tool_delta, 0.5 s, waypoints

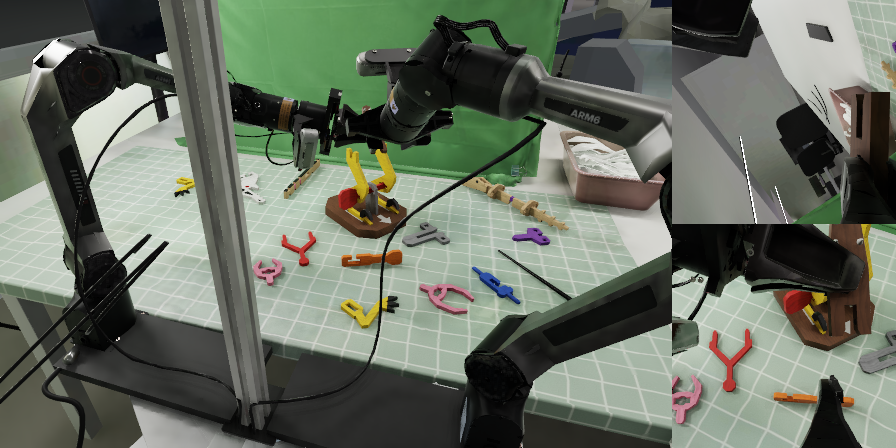R 79 243 618, -11 66 74, 99 -2 16, 43. L 58 266 709, 97 21 -10, -14 87 48, 8. Camera 531, 0 54 84, 100 0 0

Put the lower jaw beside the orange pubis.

R500500500500500500499 L514483501505506509492
